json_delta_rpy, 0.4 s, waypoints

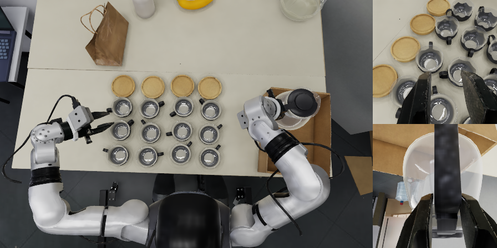R 308 -250 235, 18 -59 -79, 95 32 -2, 20. L 274 248 212, 41 -72 -56, -87 -49 1, 26. Camera 142 1 896, 18 2 -98, 3 -100 -1

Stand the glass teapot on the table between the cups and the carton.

{"right": {"position": {"x": -11.4, "y": 92.1, "z": -2.3}, "rotation": {"roll": 0.1, "pitch": -1.0, "yaw": 15.2}, "grip": 0.00}, "left": {"position": {"x": -0.1, "y": -0.1, "z": 0.1}, "grip": 0.33}}
